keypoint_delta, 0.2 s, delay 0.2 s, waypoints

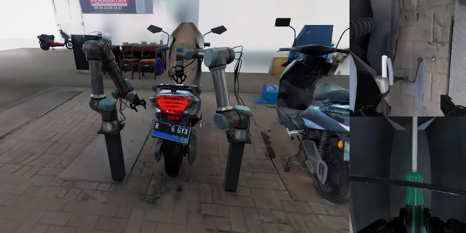R 41 495 1737, -1 100 -5, -99 0 12, 31. L -314 730 1685, 39 92 11, -92 37 11, 88. Camera 1261, 0 43 90, 100 0 0

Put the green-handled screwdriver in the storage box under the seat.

R500580501469500502531500494 L501500499503498501495502502
